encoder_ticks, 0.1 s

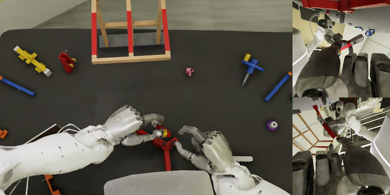R joints 26 -57 17 107 -92 -59 21, 338 -58 160, 36 92 -17, -84 24 -49, 23, tips -48 -75 196, -45 -104 196, -28 -73 100, -8 -77 94, 10 -85 84. L joints 78 -44 -32 95 -73 -53 25, 375 0 123, 5 -88 -47, 85 -21 48, 12, tips -44 83 190, -45 103 189, -28 77 99, -7 79 94, 11 85 83. Camera 170 35 1015, 32 1 -95, 2 -100 0
2344,1398,2243,3266,996,1376,2292,23,-48,-75,196,-45,-104,196,-28,-73,100,-8,-77,94,10,-85,84,2941,1548,1681,3134,1220,1440,2327,12,-44,83,190,-45,103,189,-28,77,99,-7,79,94,11,85,83

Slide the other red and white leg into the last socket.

2350,1412,2241,3261,978,1380,2274,26,-48,-75,196,-44,-103,195,-28,-73,99,-8,-77,94,10,-85,84,2941,1548,1681,3134,1220,1440,2327,0,-45,82,190,-45,103,189,-28,77,99,-7,79,94,11,85,83
